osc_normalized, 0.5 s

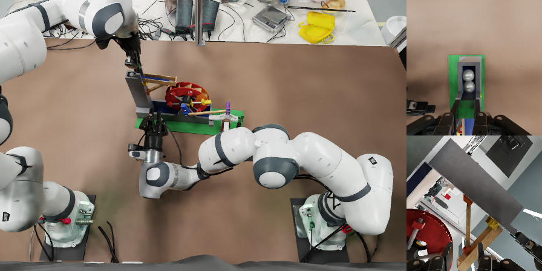R 364 185 196, 99 2 15, -12 64 75, 35. L 491 247 336, 1 0 -100, 100 -8 1, 23. Camera -186 -5 1092, 45 -1 -90, 1 -100 2

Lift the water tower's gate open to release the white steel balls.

[0.000, 0.000, 0.000, 0.000, 0.000, 0.000, 0.20, -0.001, -0.001, 0.071, 0.003, -0.013, 0.021, 1.00]
